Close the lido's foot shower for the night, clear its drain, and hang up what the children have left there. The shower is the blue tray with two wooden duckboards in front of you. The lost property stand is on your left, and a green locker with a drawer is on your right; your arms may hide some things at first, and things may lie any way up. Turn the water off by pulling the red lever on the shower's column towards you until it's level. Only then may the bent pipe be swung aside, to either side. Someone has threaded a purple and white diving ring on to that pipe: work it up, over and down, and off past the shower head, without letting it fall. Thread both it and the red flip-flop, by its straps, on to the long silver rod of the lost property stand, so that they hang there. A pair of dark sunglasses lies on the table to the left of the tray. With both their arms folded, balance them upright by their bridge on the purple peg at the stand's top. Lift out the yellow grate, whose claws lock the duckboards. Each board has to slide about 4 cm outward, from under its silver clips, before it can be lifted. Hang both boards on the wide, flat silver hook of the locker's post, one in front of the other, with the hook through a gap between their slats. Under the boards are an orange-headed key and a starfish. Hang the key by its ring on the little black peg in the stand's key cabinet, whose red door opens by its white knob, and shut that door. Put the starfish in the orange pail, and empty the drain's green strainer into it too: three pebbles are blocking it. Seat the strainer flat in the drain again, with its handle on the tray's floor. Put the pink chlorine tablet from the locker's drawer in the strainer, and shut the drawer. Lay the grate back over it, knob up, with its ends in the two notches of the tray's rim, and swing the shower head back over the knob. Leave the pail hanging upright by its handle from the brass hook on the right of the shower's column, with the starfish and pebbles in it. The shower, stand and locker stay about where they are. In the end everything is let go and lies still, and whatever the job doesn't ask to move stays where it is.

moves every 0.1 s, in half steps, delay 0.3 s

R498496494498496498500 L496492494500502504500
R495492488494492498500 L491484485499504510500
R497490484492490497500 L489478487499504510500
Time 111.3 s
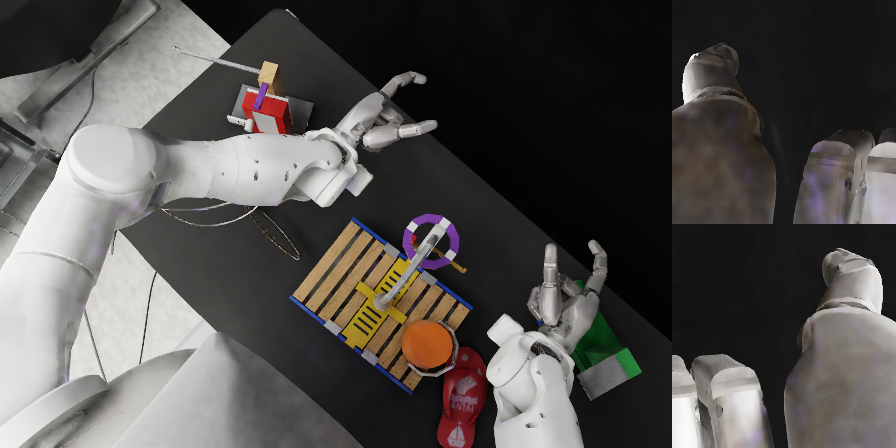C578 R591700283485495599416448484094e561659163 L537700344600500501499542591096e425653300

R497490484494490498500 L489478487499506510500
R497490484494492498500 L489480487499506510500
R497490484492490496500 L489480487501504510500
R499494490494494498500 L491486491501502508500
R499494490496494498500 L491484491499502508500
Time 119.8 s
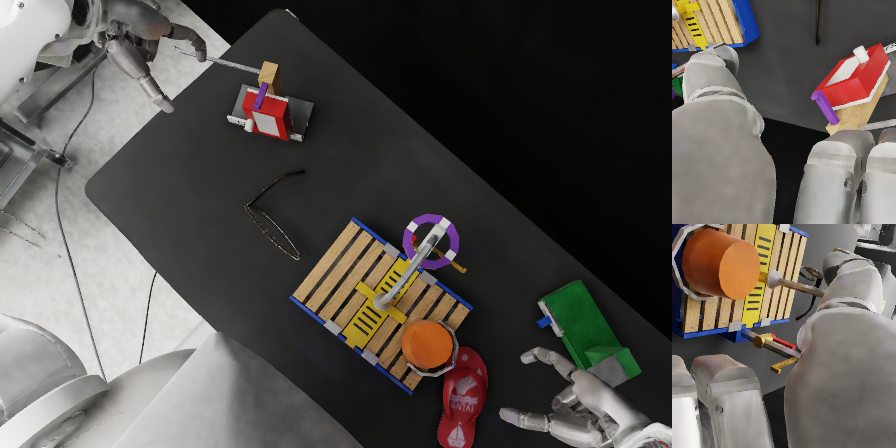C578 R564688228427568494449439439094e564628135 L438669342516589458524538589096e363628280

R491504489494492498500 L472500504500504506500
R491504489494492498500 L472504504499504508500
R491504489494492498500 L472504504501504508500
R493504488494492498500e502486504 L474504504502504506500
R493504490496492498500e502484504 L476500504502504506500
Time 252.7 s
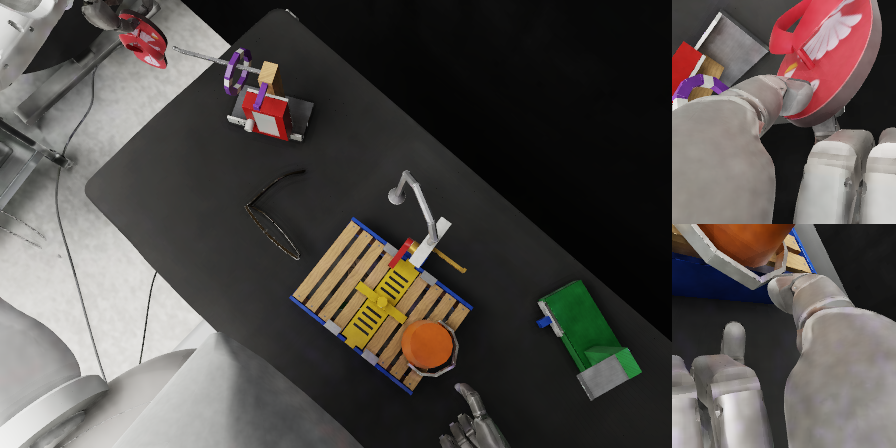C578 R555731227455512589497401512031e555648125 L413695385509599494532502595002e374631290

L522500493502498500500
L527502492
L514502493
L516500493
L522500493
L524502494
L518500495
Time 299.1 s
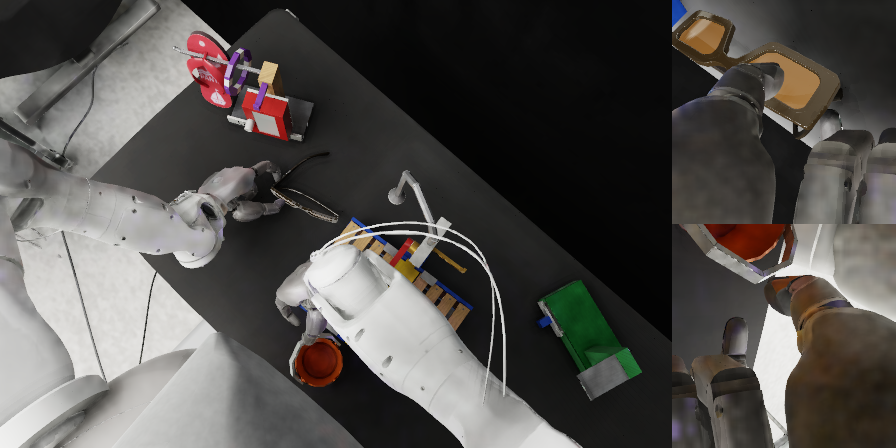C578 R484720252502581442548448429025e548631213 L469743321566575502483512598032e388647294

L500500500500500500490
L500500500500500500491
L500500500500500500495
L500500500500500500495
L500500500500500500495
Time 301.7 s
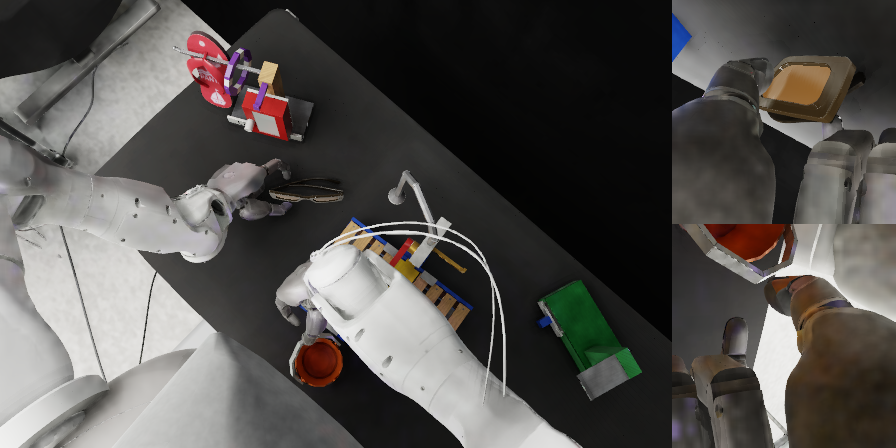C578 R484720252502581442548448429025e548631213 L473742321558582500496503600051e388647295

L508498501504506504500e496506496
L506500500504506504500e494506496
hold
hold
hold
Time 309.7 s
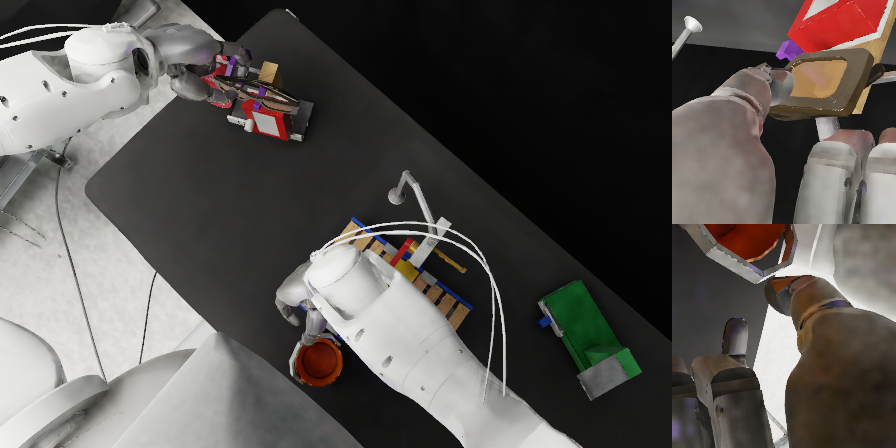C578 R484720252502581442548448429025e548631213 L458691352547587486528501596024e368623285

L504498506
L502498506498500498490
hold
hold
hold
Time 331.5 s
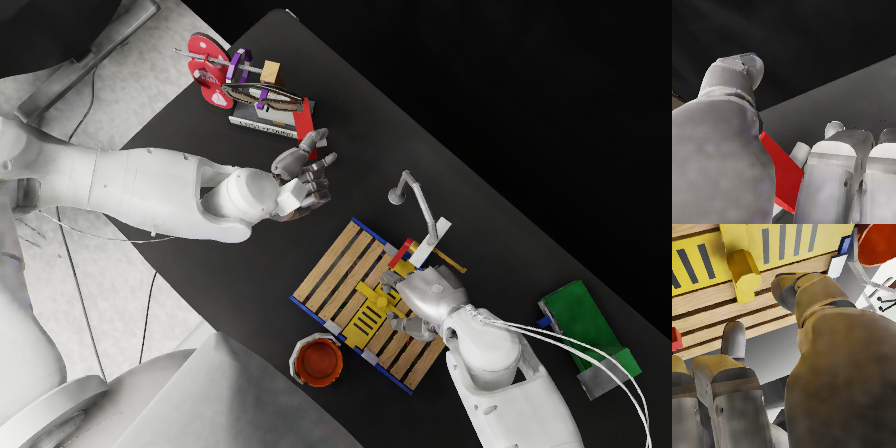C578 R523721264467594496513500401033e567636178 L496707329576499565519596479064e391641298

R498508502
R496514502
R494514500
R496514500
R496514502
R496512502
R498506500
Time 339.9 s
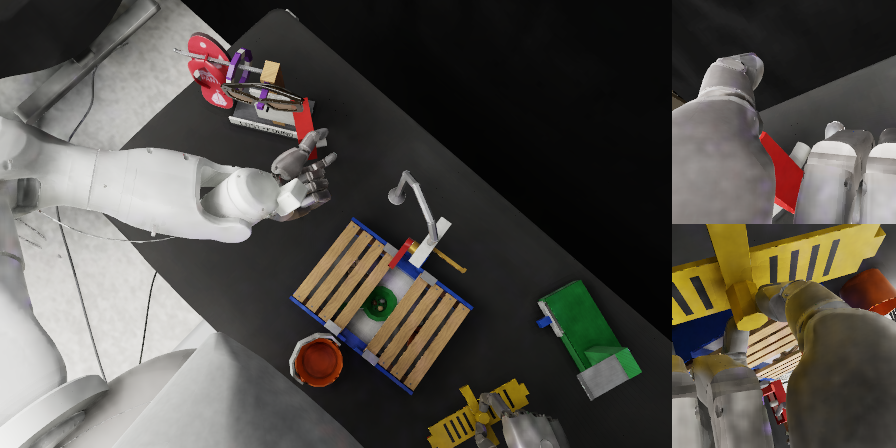C578 R561726214466592517466505406015e560631127 L496707329576499565519596479065e391641298

R513508479500508502490
R513508479500506500490
R509504485
R509504485500506500490
R513506481500508500490
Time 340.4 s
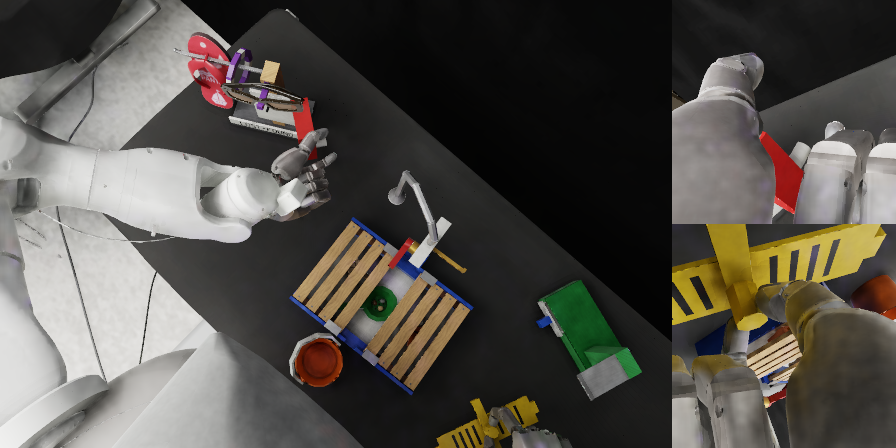C578 R565728208467593518460503408015e559631124 L496707329576499565519596479065e391641298

R515506479498508500490
R515506481498508500490
R515508479500508500490
R515506479500508500490
R513506481498508500490
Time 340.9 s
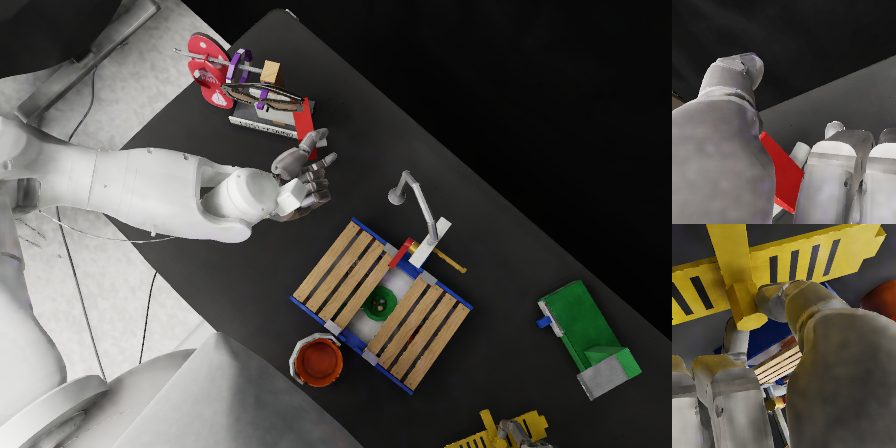C578 R569730203468593519454502411015e557630122 L496707329576499565519596479065e391641298

R509504487500506500490
R509504487500506500490
R511504487500506500490
R511504489500506500490
R509504489
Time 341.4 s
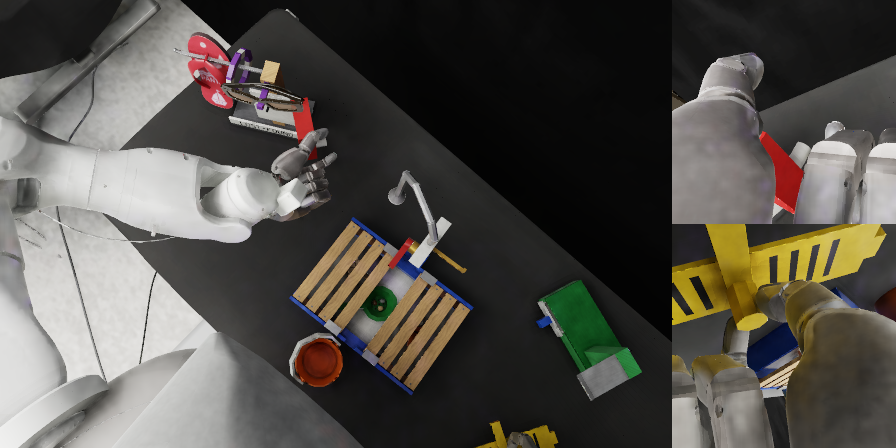C578 R573731198470593520449502414015e556630120 L496707329576499565519596479065e391641298

R507504488500504498490
R506502492
R506502492500504500490
R504502492
R504502494500504500490
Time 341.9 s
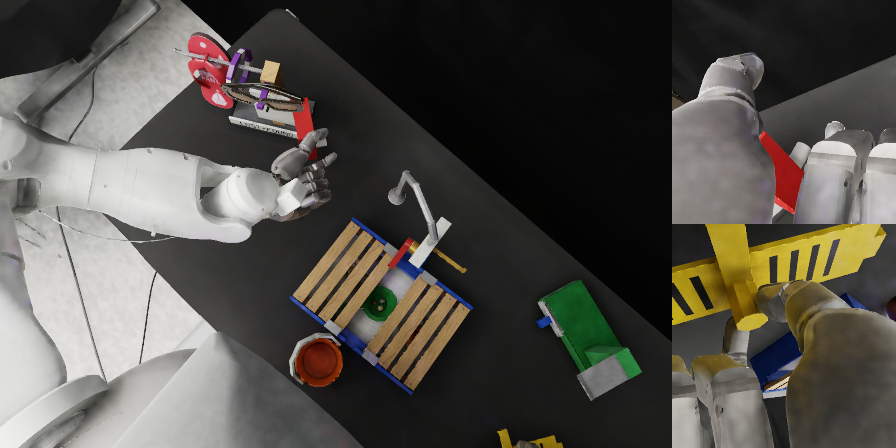C578 R576733195472594521445502416015e555630119 L496707329576499565519596479065e391641298

R504500496
R504500494
R502502494500502500490
R502502496
R504502496500502500490
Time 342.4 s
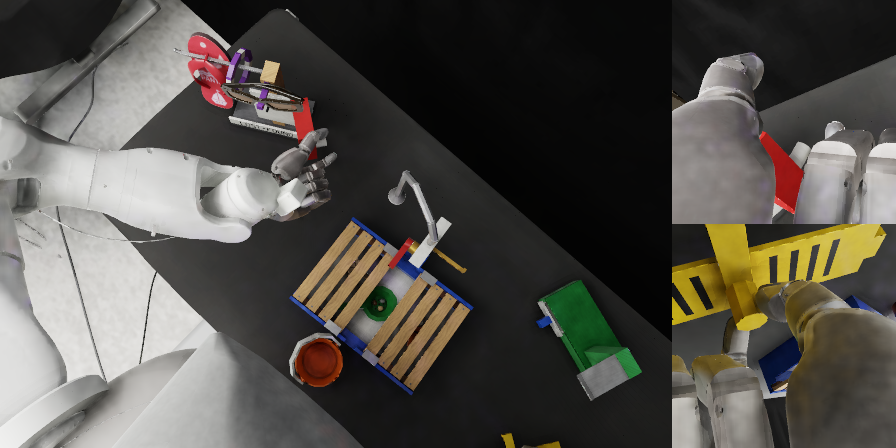C578 R577733193473594521443502418015e555630118 L496707329576499565519596479065e391641298

R502502496
R502500494500504500490
R504500494
R504502496
R502502496500502500490
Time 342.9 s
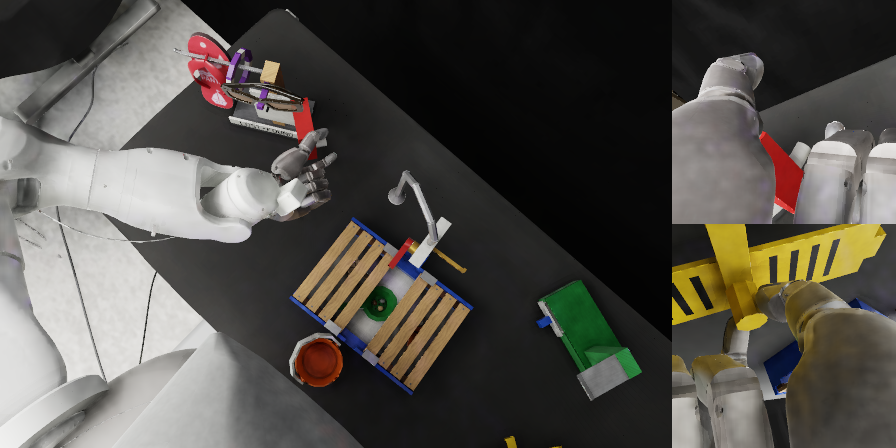C578 R578734192474594521441502419015e555630118 L496707329576499565519596479065e391641298

R502500496
hold
hold
hold
hold
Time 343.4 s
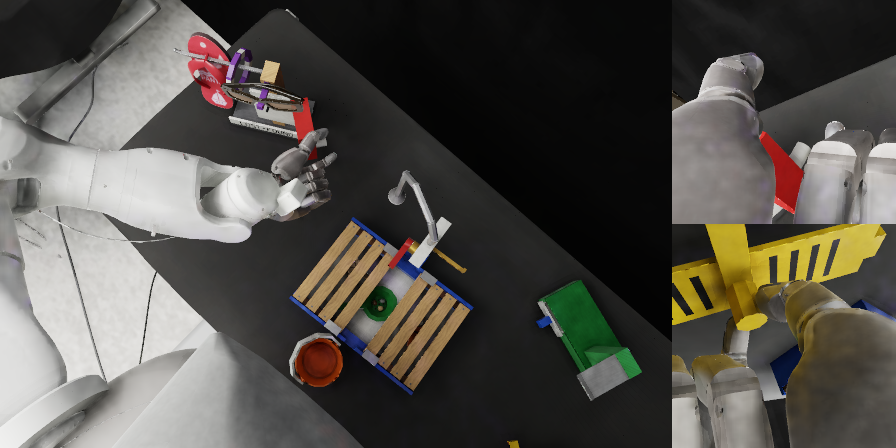C578 R579734190474594521440501420015e554630118 L496707329576499565519596479065e391641298

R498506502
R498510502
R498510500
R498510500
R498510500
R500508502
R500508502
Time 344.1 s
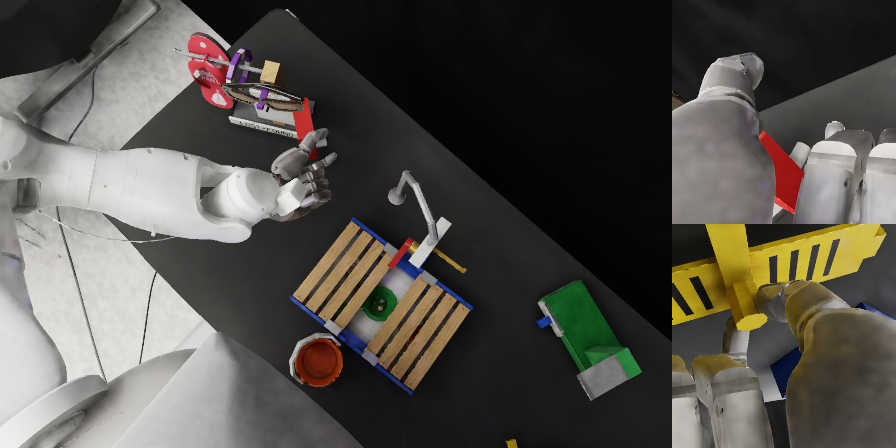C578 R579736191474594521440502420015e555630119 L496707329576499565519596479065e391641298

R498508500
R498508500
R500508500
hold
R500504500
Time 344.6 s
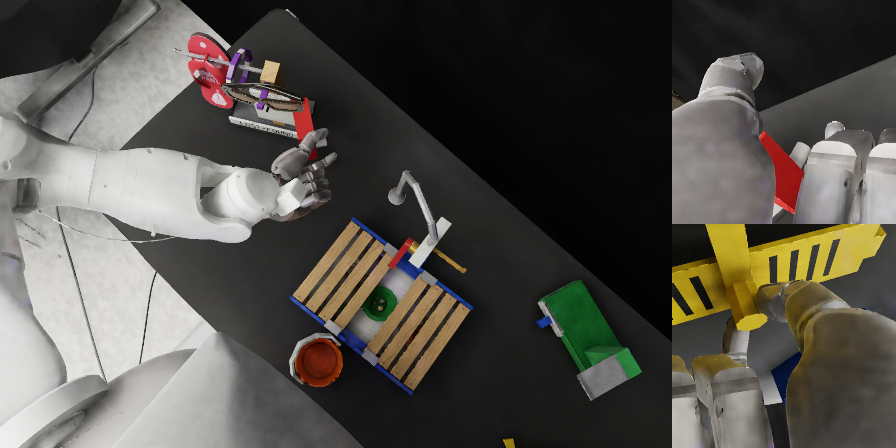C578 R578738191474594521440502420015e556631121 L496707329576499565519596479065e391641298

R500506500
R498508502
R498508502
R500508500
hold
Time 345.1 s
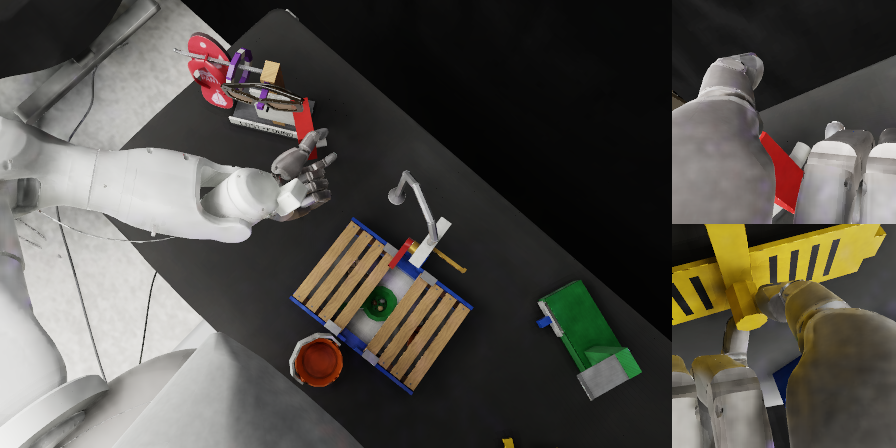C578 R578740191474594521440502420015e557632122 L496707329576499565519596479065e391641298

hold
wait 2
R502500498500500500514
R502500496500500500505
R502500496502500500519
R502500496500500500515
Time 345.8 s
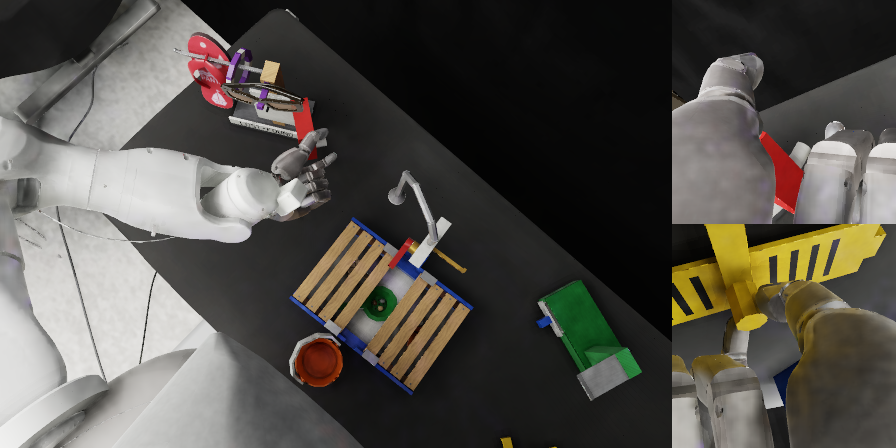C578 R579741191474594521440502420015e558632123 L496707329576499565519596479065e391641298

R502500498500500500507
hold
R502488496
R506476494
R510474493
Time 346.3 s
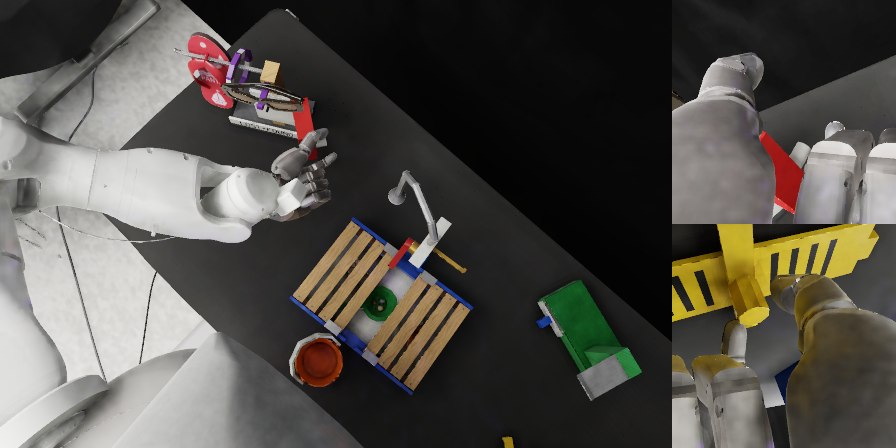C578 R579741190474594522439502420031e557632122 L496707329576499565519596479065e391641298

R506484494
R504484494
R506476494
R508474495
R506484496
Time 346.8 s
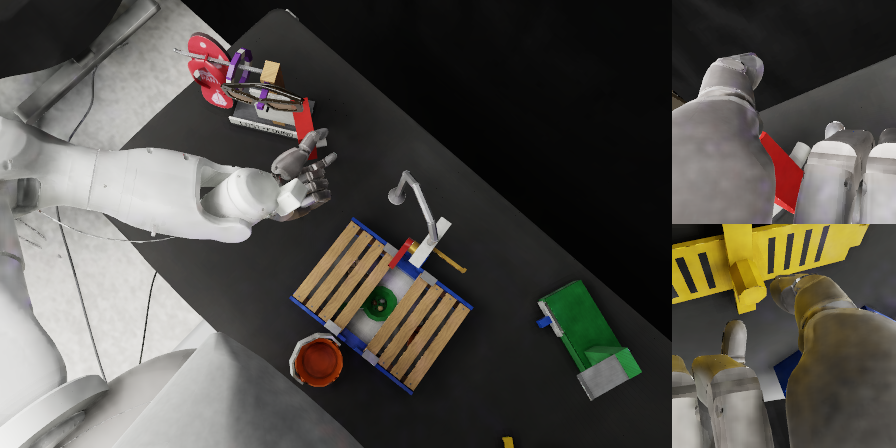C578 R580736189474594522440502420031e555630118 L496707329576499565519596479065e391641298

R502494496
hold
hold
hold
hold
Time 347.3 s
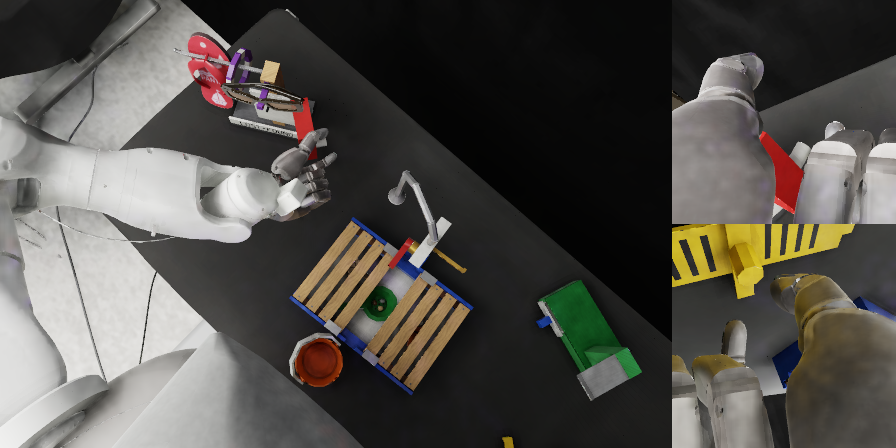C578 R581732188474594522439502420031e553629116 L496707329576499565519596479065e391641298

R493500510498498502500
R485498517496496502500
R481496521
R483496519498496500500
R483496519496494500500
R483498521496494500500
R483498519
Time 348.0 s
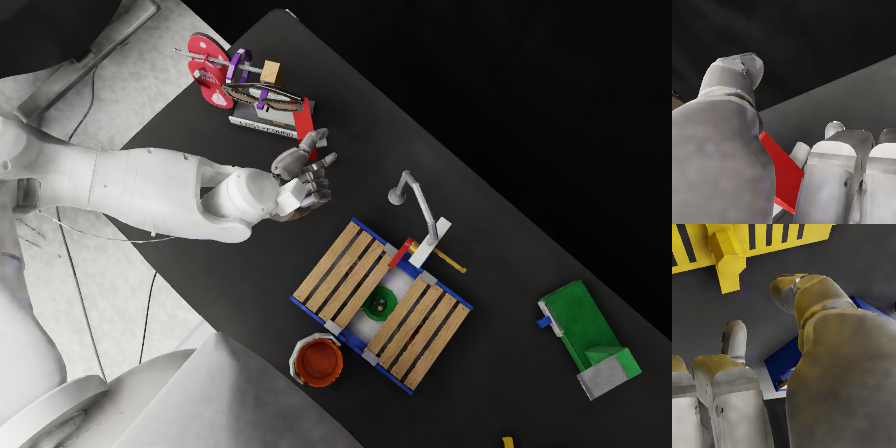C578 R578731192473594519442500419031e553629116 L496707329576499565519596479065e391641298

R481496519498496502500
R489498511
R489498513498498500510
R485498517496496500510
R483496521498494500505
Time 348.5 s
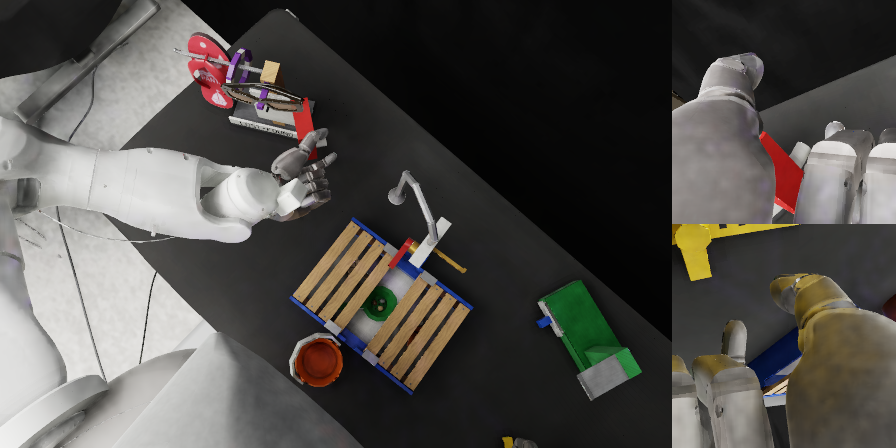C578 R573731196471594516445497416031e554629117 L496707329576499565519596479065e391641298

R483496521498496500500
R481498519496496502500
R481498519496494502500
R483496519
R485496519498496500519
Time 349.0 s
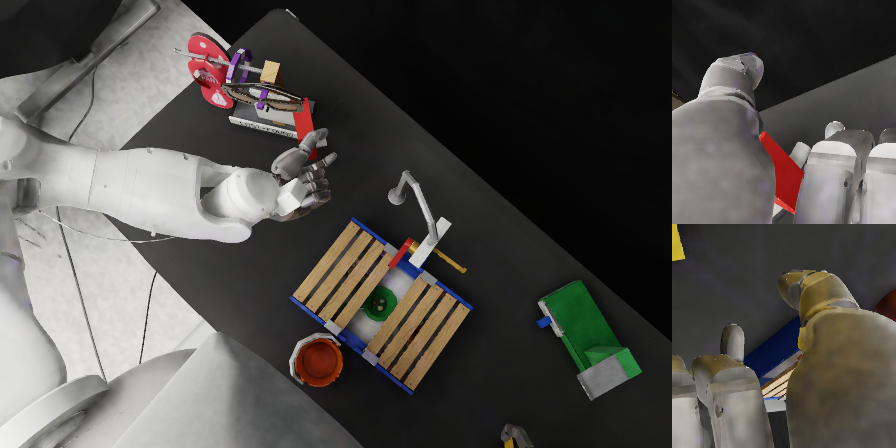C578 R568730201470595512449494414040e555630119 L496707329576499565519596479065e391641298

R483498519496494500519
R481498521498494500509
R483496521498496500500
R483496521496496500500
R485498517
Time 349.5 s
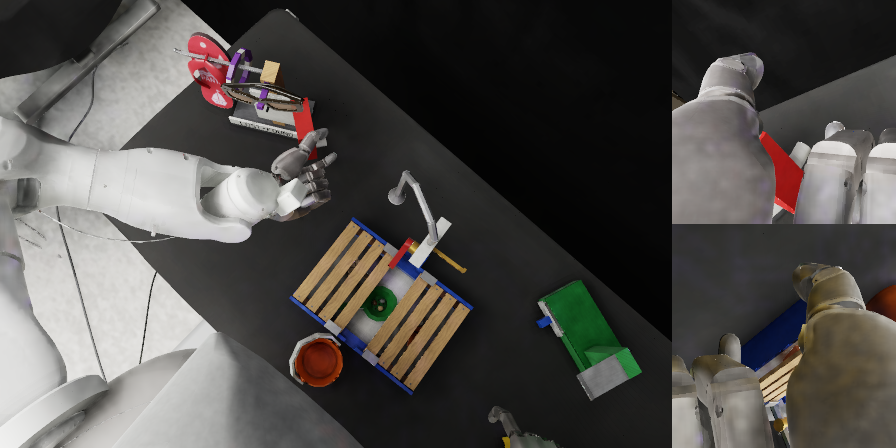C578 R563729207469595508453492412058e557630122 L496707329576499565519596479065e391641298

R485498517498496502520
R483496519496494502520
R481496521498494500509
R481498521498496500500
R481498519496496502500
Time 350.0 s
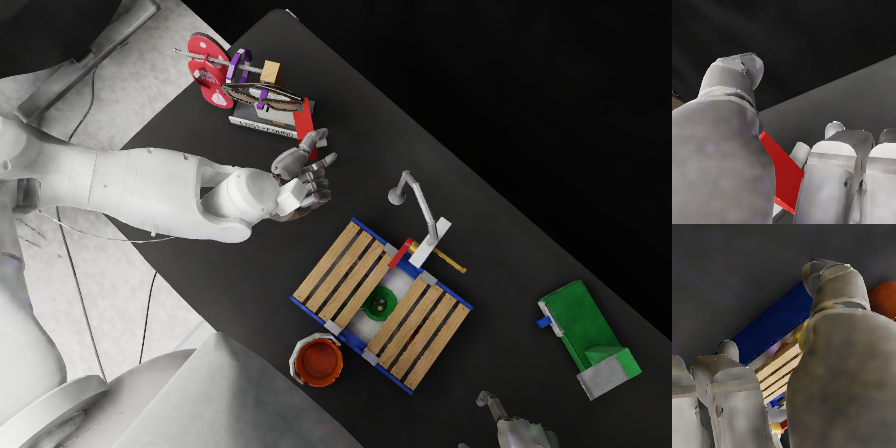C578 R559728212468595503457489410076e560630125 L496707329576499565519596479065e391641298

R487496515
R487496515498496500513
R483498519498496500513
R481498521498496500506
R481496519496496502500
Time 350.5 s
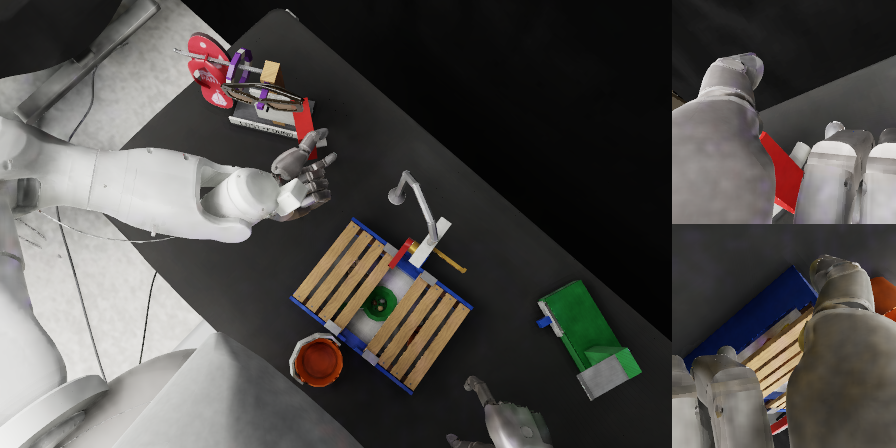C578 R554727216468595500461487409084e562631130 L496707329576499565519596479065e391641298

R481496521496496502500
R481498521498494500500
R485498515
R487498515498496500500
R483496519496496502500
